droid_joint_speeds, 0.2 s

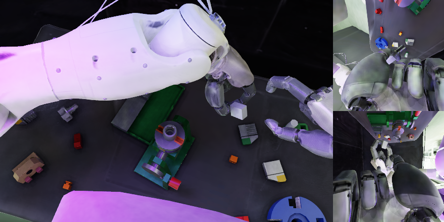R joints 76 -81 18 120 -93 -6 8, 428 -131 347, 30 68 -67, -81 -19 -55, 46, tips -49 -65 202, -45 -120 202, -21 -75 99, -2 -79 92, 15 -87 82. L joints 103 -22 -5 83 -75 41 -6, 447 -71 261, -30 -11 -95, 83 -52 -20, 6, tips -39 90 191, -40 103 192, -20 75 102, 0 77 96, 19 83 84. Camera 187 3 796, 38 9 -92, 24 -97 0

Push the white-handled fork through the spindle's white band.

[0.05, 0.01, 0.03, 0.04, -0.20, 0.02, 0.01, 0.49, 0.000, 0.000, 0.000, 0.000, 0.000, 0.000, 0.000, 0.000, 0.000, 0.000, 0.000, 0.000, 0.000, 0.000, 0.000, 0.04, -0.01, 0.07, -0.12, 0.25, 0.11, -0.12, 1.00, 0.000, 0.000, 0.000, 0.000, 0.000, 0.000, 0.000, 0.000, 0.000, 0.000, 0.000, 0.000, 0.000, 0.000, 0.000]
